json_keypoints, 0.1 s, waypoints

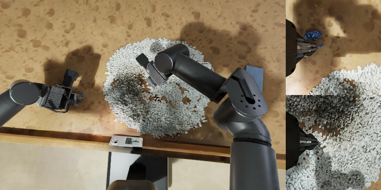R 466 -92 18, 7 -4 -100, 65 -75 7, 7. L 362 314 17, 11 -3 -99, -26 -97 0, 9. Camera 252 -27 762, 19 0 -98, 3 -100 1
{"right": {"points": [457.7, -86.8, 137.4, 457.1, -81.6, 16.7, 474.6, -101.8, 18.8]}, "left": {"points": [349.2, 317.1, 136.7, 358.3, 299.7, 17.5, 365.6, 327.5, 17.5]}}

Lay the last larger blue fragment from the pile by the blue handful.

{"right": {"points": [458.3, -87.2, 137.4, 459.3, -84.2, 17.1, 472.4, -99.3, 18.4]}, "left": {"points": [349.1, 317.3, 136.8, 359.4, 304.2, 17.6, 364.4, 323.5, 17.6]}}
